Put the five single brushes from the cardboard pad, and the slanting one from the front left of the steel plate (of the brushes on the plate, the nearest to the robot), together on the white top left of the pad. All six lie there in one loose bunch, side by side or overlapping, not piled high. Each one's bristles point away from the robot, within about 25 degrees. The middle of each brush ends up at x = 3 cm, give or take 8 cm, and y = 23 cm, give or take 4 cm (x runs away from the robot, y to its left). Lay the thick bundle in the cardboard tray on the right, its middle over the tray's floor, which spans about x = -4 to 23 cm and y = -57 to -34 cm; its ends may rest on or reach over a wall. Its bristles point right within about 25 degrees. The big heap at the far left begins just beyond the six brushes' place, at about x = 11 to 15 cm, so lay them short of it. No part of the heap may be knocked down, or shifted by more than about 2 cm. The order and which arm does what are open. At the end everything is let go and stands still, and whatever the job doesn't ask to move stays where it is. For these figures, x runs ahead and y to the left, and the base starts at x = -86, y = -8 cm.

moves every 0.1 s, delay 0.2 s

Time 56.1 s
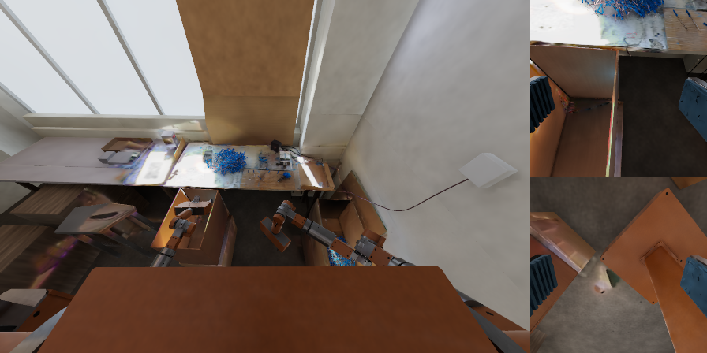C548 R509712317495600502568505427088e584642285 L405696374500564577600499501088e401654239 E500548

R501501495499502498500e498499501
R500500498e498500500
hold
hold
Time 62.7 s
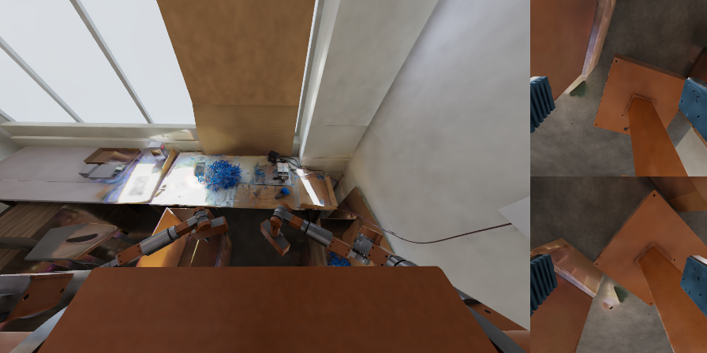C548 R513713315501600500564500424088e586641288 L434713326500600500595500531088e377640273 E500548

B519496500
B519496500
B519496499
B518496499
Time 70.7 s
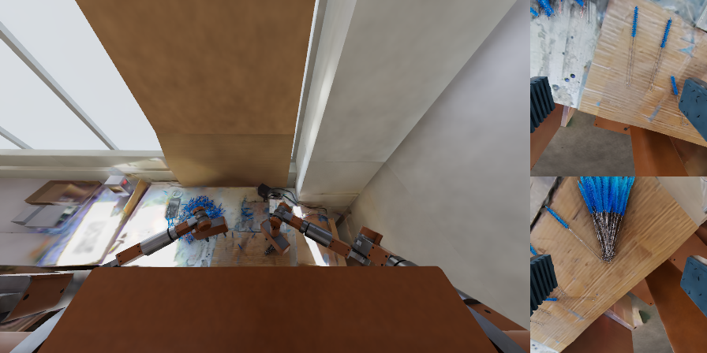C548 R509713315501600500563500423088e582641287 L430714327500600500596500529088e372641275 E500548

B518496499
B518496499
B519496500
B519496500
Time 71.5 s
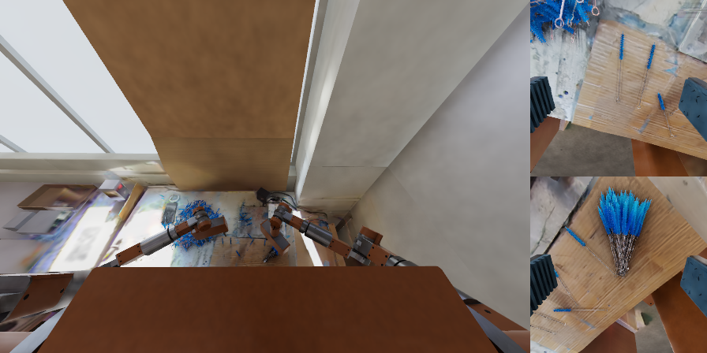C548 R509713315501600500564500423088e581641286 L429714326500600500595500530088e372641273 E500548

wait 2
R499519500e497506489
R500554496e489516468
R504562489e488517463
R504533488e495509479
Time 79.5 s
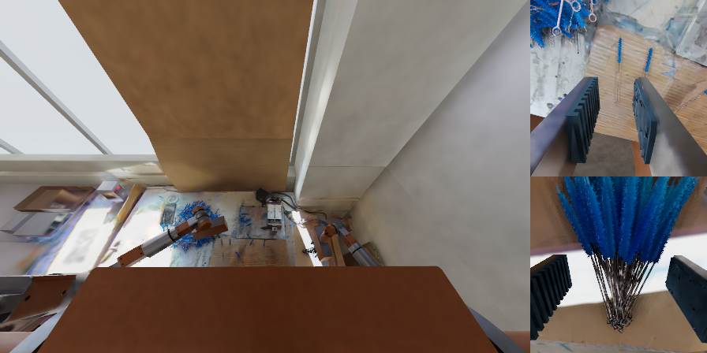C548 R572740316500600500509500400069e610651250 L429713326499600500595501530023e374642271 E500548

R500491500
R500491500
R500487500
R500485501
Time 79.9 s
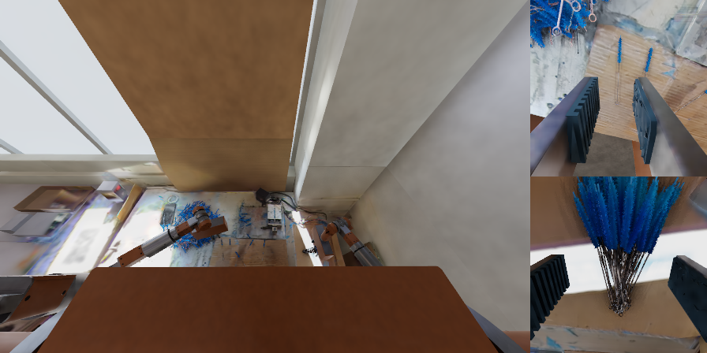C548 R572736316500600500510500400070e611651249 L429713326499600500595501530023e374642271 E500548

R500486501
R501491501
R501497500
hold
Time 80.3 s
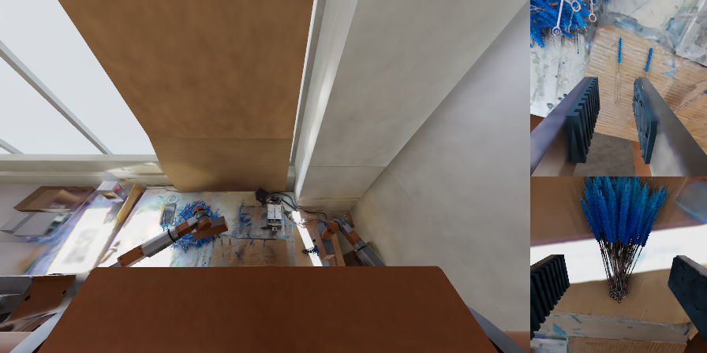C548 R572730316500600500510500400070e612651249 L429713326499600500595501530023e374642271 E500548

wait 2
L502514503500501499500e508505495
L504546504501504499500e527516480
L504571494500506500500e541523468
L503562484498505501500e536518473
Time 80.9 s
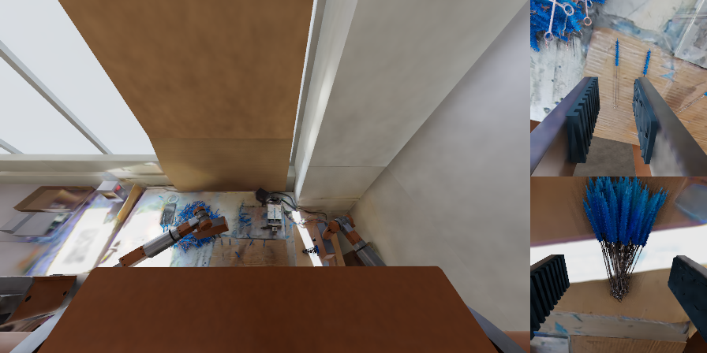C548 R572730316500600500510500400070e613651249 L429718328500600501596499528023e376644269 E500548

L502528488e517507488
L502505496
hold
hold
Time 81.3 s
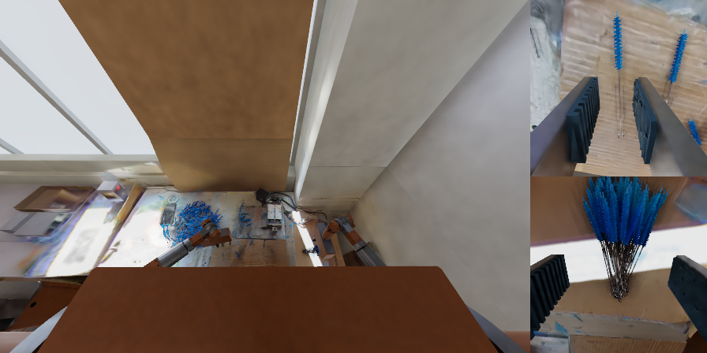C548 R572730316500600500510500400070e613651249 L430738323499600499598501522023e387650260 E500548

hold
L499505503500499500500
L499510506500498500500
L499511507499498500500
L500510507500498500500
L500506505
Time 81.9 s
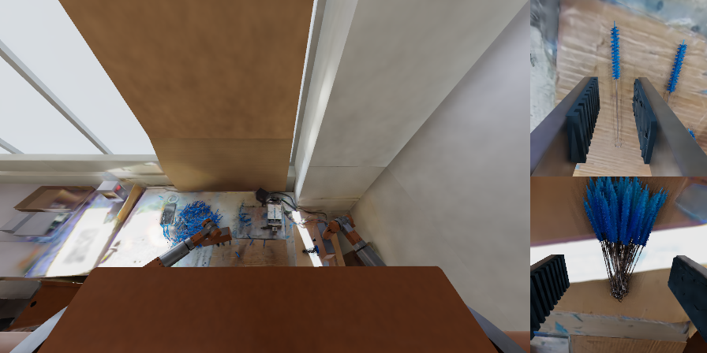C548 R572730316500600500510500400070e613651249 L430740325499600500597501523023e388650261 E500548

L500507501500499500500
L500509501
L500506500500499500500
L500504500
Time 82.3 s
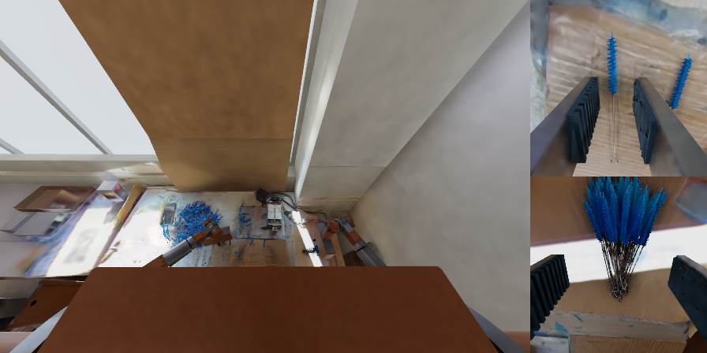C548 R572730316500600500510500400070e613651249 L430744327500600500597501525023e390650262 E500548

L500504500
L500503500499500500477
L500501500500500500477
L500500500500500500486
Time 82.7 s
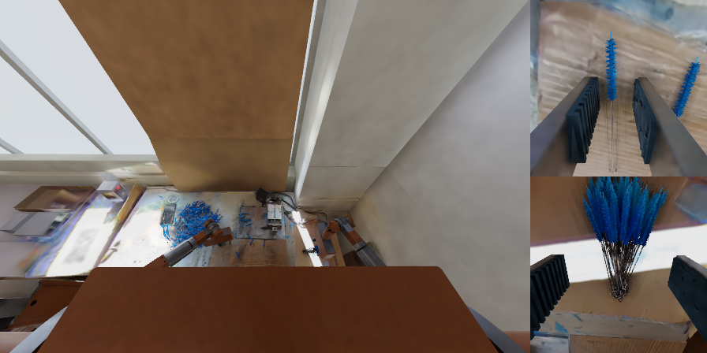C548 R572730316500600500510500400070e613651249 L430745327499600499596501526018e391650262 E500548

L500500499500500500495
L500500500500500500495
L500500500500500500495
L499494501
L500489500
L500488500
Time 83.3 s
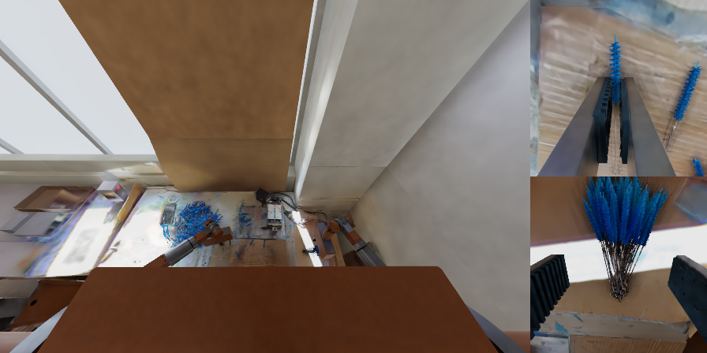C548 R572730316500600500510500400070e613651249 L430745327499600500596501526005e391650263 E500548

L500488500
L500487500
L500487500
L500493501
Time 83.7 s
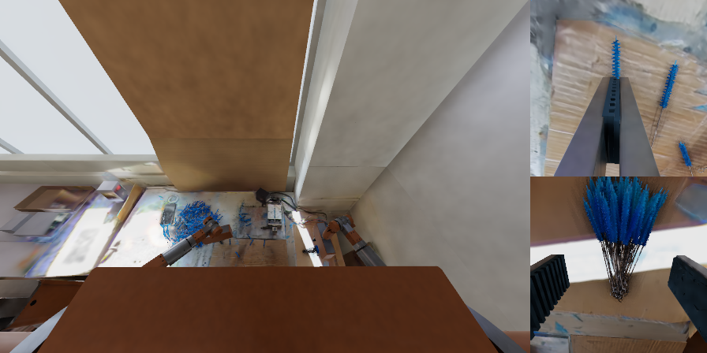C548 R572730316500600500510500400070e613651249 L430740328499600500597500526000e390650263 E500548

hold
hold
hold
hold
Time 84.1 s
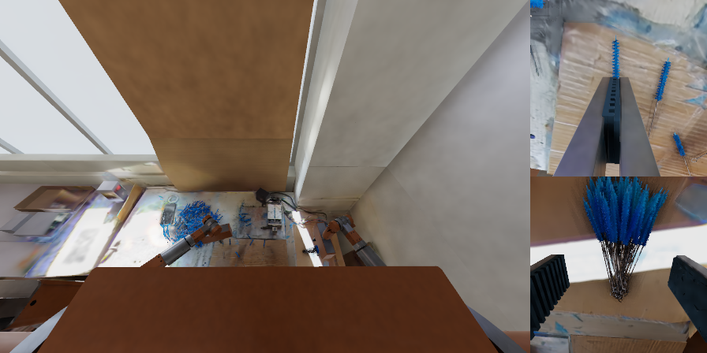C548 R572730316500600500510500400070e613651249 L430737328500600501597500526000e389650263 E500548

hold
L500503501500500500522
L501506502500500500522
L502507502500500500516
L501505502
L501504501
L501504501
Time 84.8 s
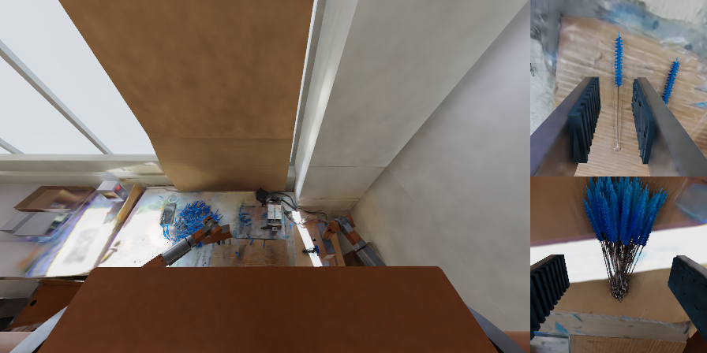C548 R572730316500600500510500400070e613651249 L430740328499600500596501527022e390650263 E500548

L501504501
L501504502
L501504501
L501502501
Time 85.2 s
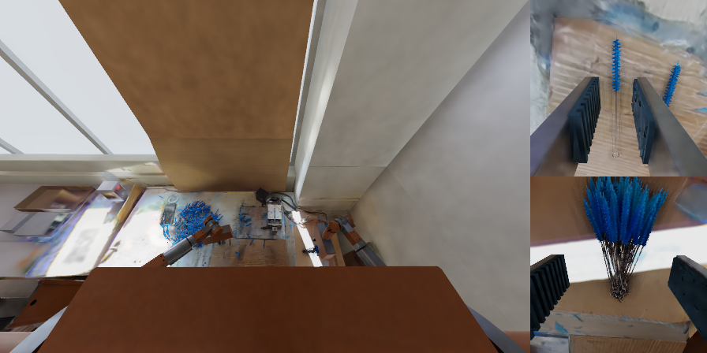C548 R572730316500600500510500400070e613651249 L430741328499600500596501527022e390650263 E500548

L501502500
L500504500
L500504500
L500504501
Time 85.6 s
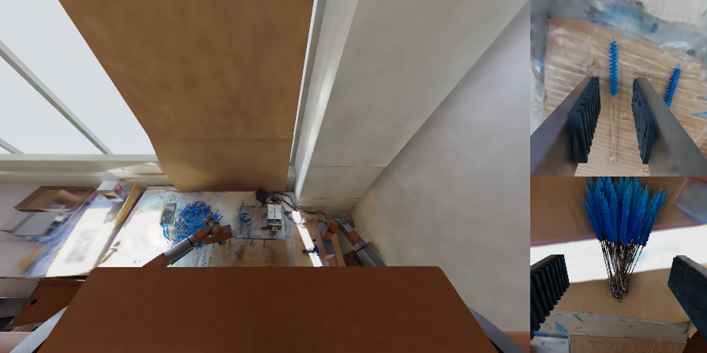C548 R572730316500600500510500400070e613651249 L431743328499600500596501527022e391650264 E500548

L501504501
L501503500
L500503500
L500504500
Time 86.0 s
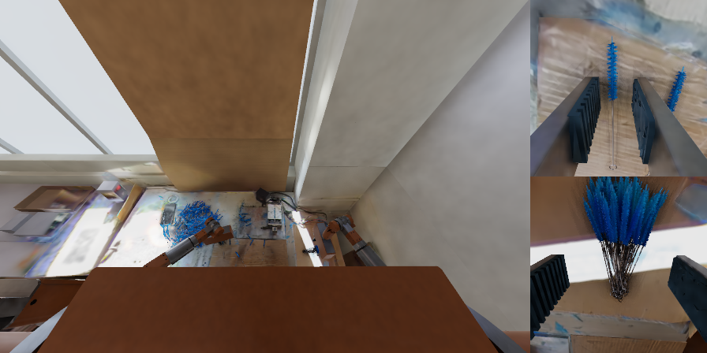C548 R572730316500600500510500400070e613651249 L431744329499600500596501527022e392650264 E500548

L500503500
hold
hold
hold
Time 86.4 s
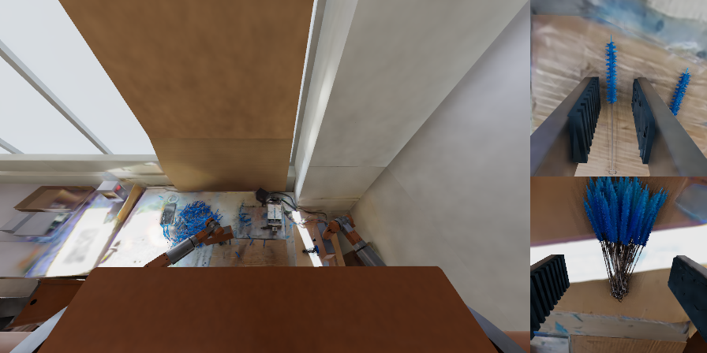C548 R572730316500600500510500400070e613651249 L431746328500600500596501527022e392650264 E500548

hold
L501501500
L500502500
L500502500500500500478
L500501500500500500478
L500500500500500500487
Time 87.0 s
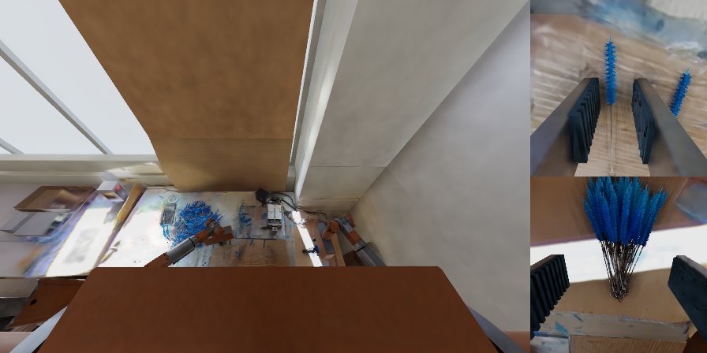C548 R572730316500600500510500400070e613651249 L431746328500600500596501527018e392650264 E500548

L500500500500500500495
L500500500500500500495
L500500500500500500495
hold
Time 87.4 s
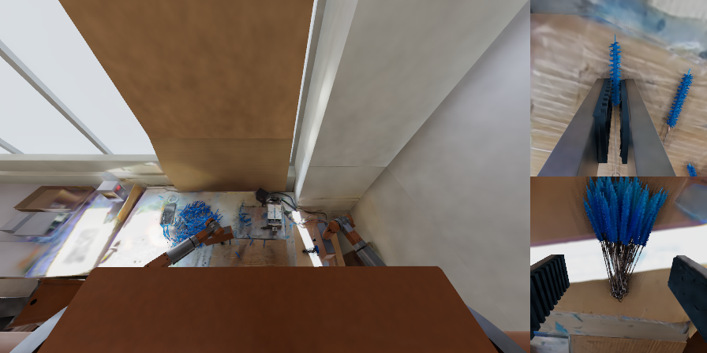C548 R572730316500600500510500400070e613651249 L431746328500600499596501527005e392650264 E500548

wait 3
L500495500
L500489500
L500487500
L500488500
L500488500
L500488500
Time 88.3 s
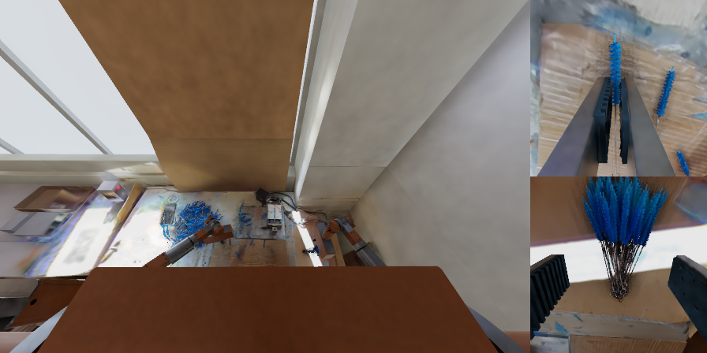C548 R572730316500600500510500400070e613651249 L431742329500600500597500526005e391649264 E500548

L500493500
hold
hold
hold
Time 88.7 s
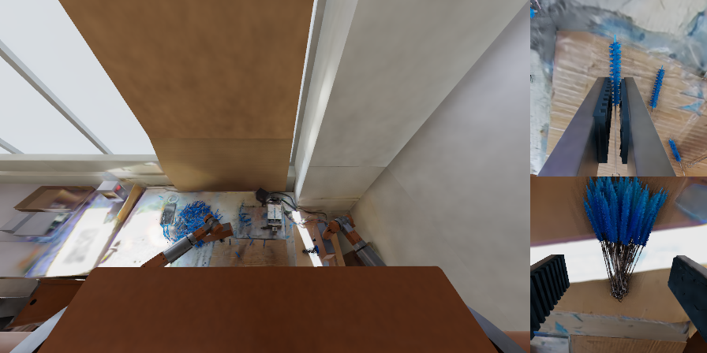C548 R572730316500600500510500400070e613651249 L431738330500600501597500526005e390649264 E500548

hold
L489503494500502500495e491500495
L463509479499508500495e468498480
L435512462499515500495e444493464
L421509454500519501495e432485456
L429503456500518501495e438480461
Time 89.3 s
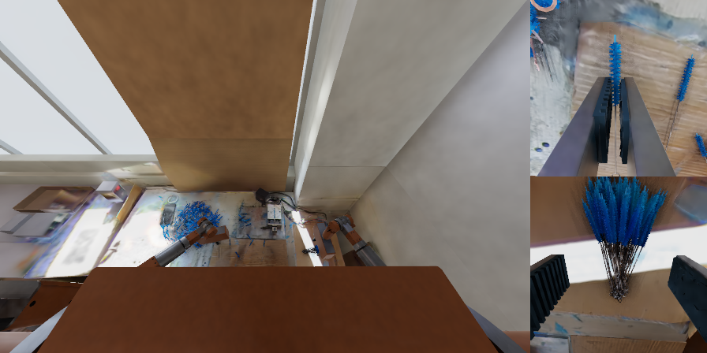C548 R572730316500600500510500400070e613651249 L426739327501600501598499521005e385649261 E500548

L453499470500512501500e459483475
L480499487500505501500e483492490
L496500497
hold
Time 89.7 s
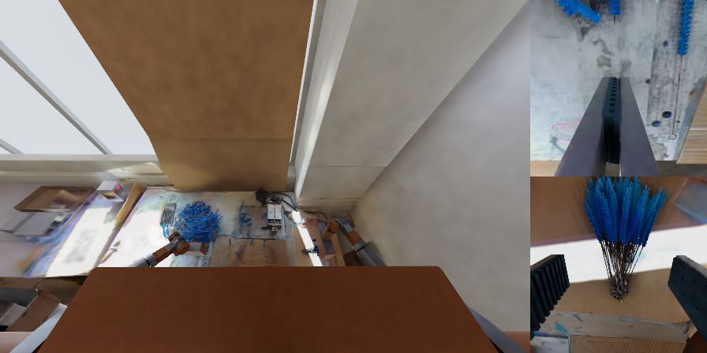C548 R572730316500600500510500400070e613651249 L397741310499600500600501497000e360642245 E500548

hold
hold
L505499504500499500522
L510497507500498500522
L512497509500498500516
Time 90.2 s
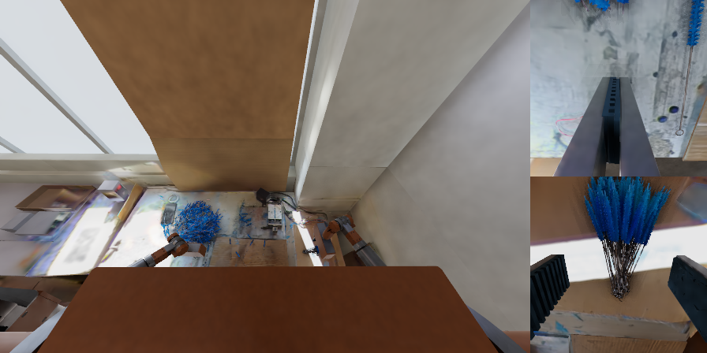C548 R572730316500600500510500400070e613651249 L396741309499600500600501497003e360642245 E500548

L512497509500498500500
L507498505
L507499505500498500500
L509499506
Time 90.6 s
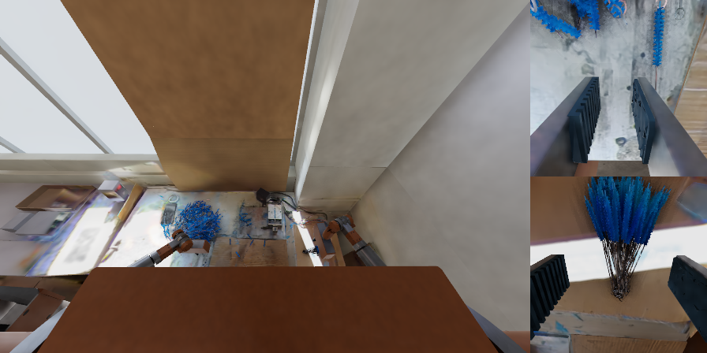C548 R572730316500600500510500400070e613651249 L401740312500600500600500499022e363643247 E500548

L511499508500498499500
L510500507
L508500506500498500500
L507499505
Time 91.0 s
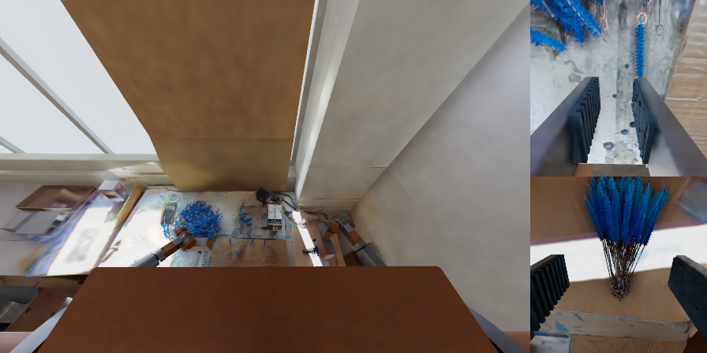C548 R572730316500600500510500400070e613651249 L405740315500600500600500502022e366645250 E500548

L505500503
L504501503500499500500
L504502503
L505502504500499500500
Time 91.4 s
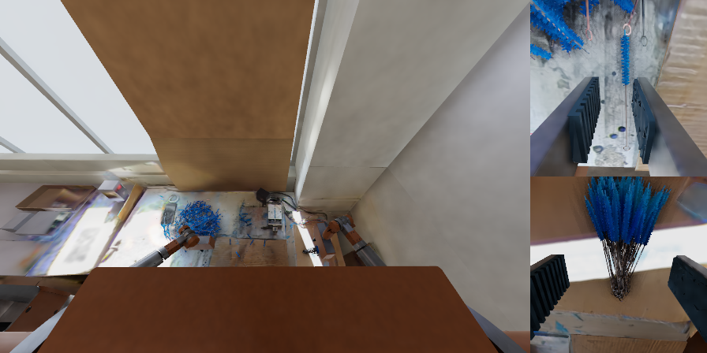C548 R572730316500600500510500400070e613651249 L407740316500600500600500503022e369646251 E500548

L505502504
L505501503500499500500
L504501502
L503501503
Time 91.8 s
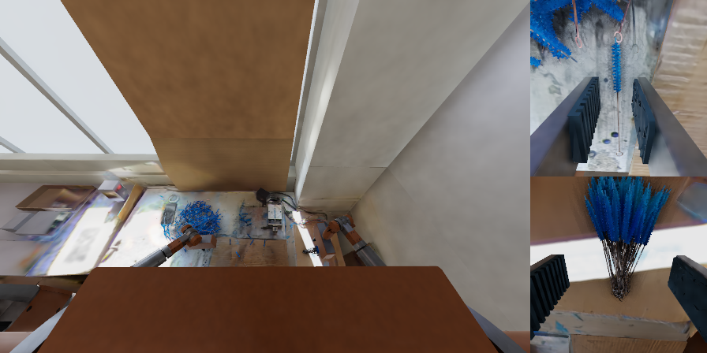C548 R572730316500600500510500400070e613651249 L409740318500600500600500505022e371646253 E500548

L502501502
L501502501500499500500
L501503500
L501504500
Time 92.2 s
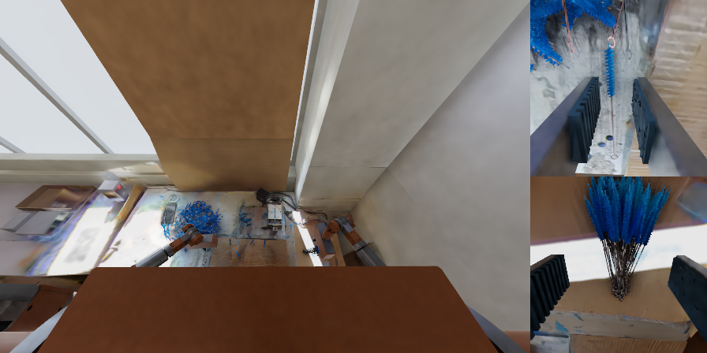C548 R572730316500600500510500400070e613651249 L410741319500600500600500506022e372647253 E500548

L500504500
L500504500
L501504500
L501502500
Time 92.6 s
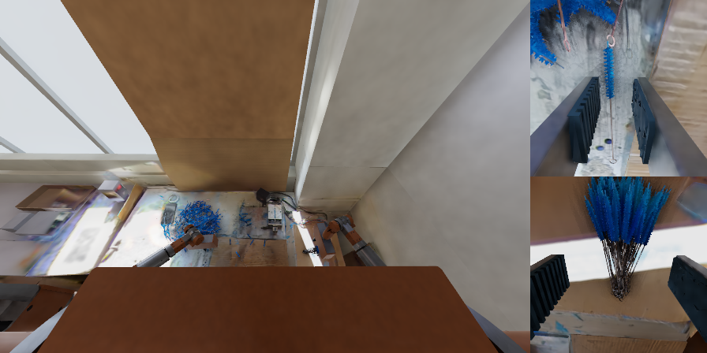C548 R572730316500600500510500400070e613651249 L410743318500600499600500506022e373647253 E500548

L500502500
L500504500
L500504500
hold
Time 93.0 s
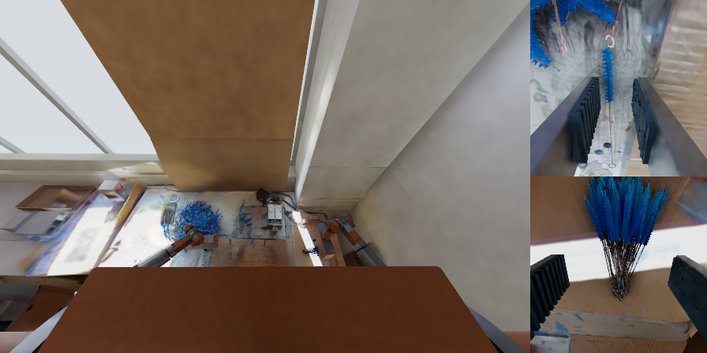C548 R572730316500600500510500400070e613651249 L410744319500600499600500507022e373647254 E500548

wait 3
L499501500
L498502499
L498503498
L498503498
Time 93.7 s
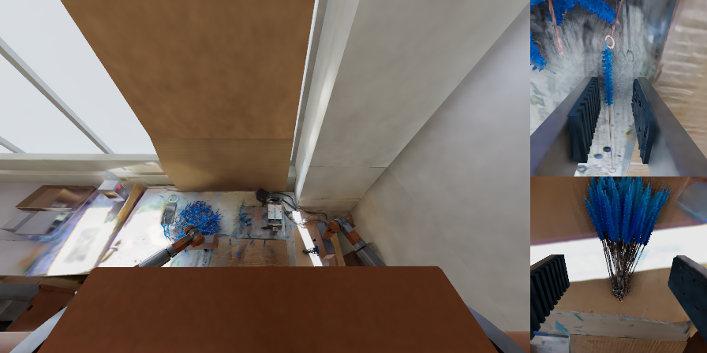C548 R572730316500600500510500400070e613651249 L410745319500600499600500507022e374647254 E500548

L498503498
L499502499
hold
hold
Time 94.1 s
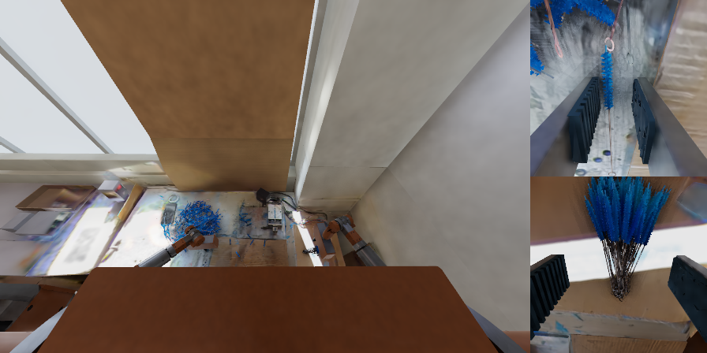C548 R572730316500600500510500400070e613651249 L410745319500600500600500507022e374647254 E500548

hold
L499501500
L500503500
L500502500500500500478
L500500500500500500478
L500500500500500500487
hold
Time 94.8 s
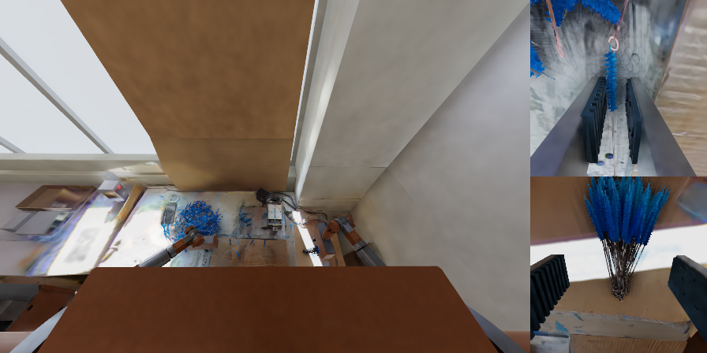C548 R572730316500600500510500400070e613651249 L410746319500600500600500507009e374647254 E500548

hold
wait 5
L500495499
L500491497
L497490494
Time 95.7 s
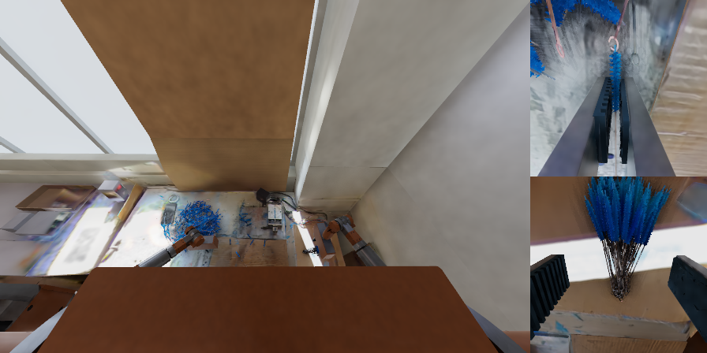C548 R572730316500600500510500400070e613651249 L410746319500600500600500507005e374647254 E500548

L493492491500501500496
L491493490
L489495491500503500496
L488497492500504500496
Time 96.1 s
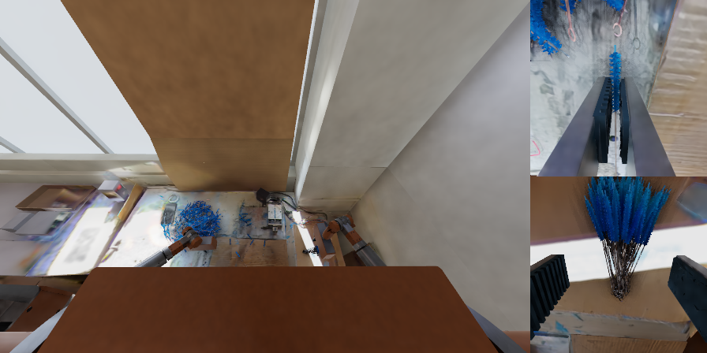C548 R572730316500600500510500400070e613651249 L409742316500600500600500505005e371646251 E500548

L487498493
L489498494500502500496
L489500495500503500496
L489502495500503500496
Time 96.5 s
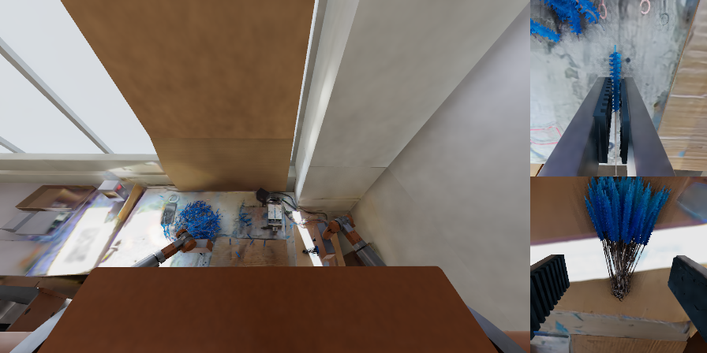C548 R572730316500600500510500400070e613651249 L404741313500600500600500501005e366645248 E500548

L489503496
L491502497500502501496
L494504498
L497507499
